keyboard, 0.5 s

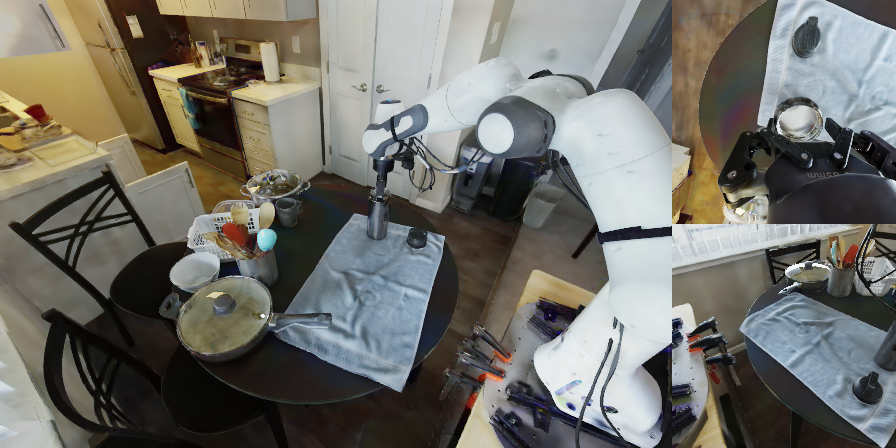R 158 626 930, 0 100 0, -19 0 -98, 89. Camera 824, -1 63 77, 100 2 0

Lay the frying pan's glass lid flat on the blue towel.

-
